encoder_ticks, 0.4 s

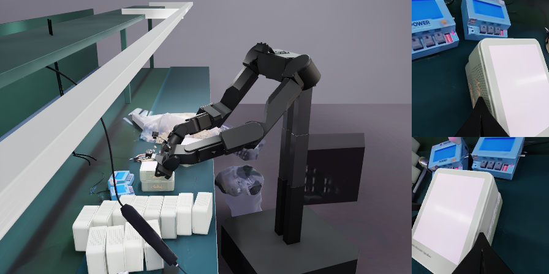R joints -40 0 46 -63 -49 -39 40, 595 16 98, 62 25 -74, 0 -95 -32, 0. L joints 52 -12 -35 31 53 -27 -47, 642 126 86, 39 -56 -73, -47 -80 37, 0. Camera 984 1690 840, -32 -88 -34, -94 34 0
1590,2045,2570,1329,1492,1603,2507,0,2635,1907,1650,2399,2646,1737,1510,0

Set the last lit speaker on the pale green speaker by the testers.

1601,2060,2568,1308,1492,1601,2520,0,2644,1903,1653,2388,2648,1725,1505,0
